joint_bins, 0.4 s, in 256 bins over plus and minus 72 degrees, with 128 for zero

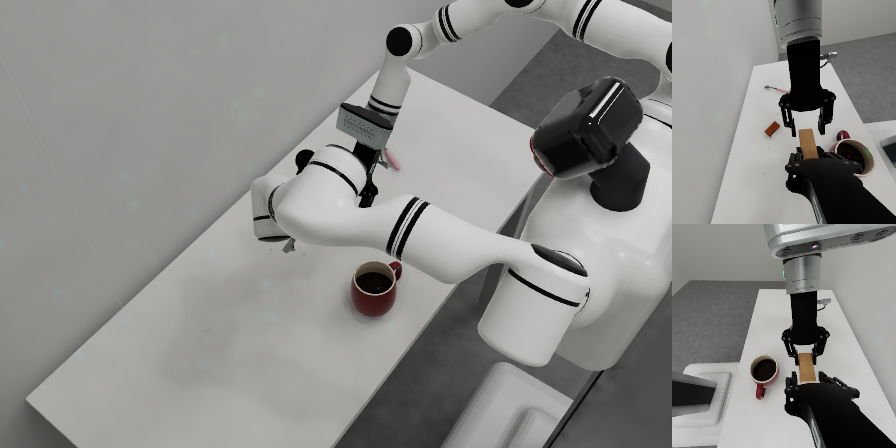R joints 90 88 -11 44 -3 48 -92, 410 6 168, 0 54 -84, 100 -1 0, 46. L joints -88 -83 32 -60 141 36 -49, 412 51 153, 11 -55 -83, -99 0 -14, 31. Camera -56 662 1199, 36 -48 -80, -80 -59 0

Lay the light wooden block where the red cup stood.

129 124 128 132 128 129 128 190 128 128 128 128 128 128 128 0
